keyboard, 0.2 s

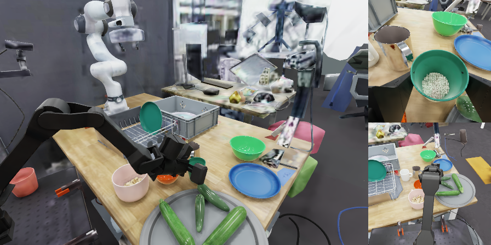R 24 457 554, 62 52 59, 72 -9 -69, 66. Camera 529, -2 43 90, 100 4 0

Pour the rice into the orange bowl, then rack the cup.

> a7 r9 s3 k5 q4 l5 x6
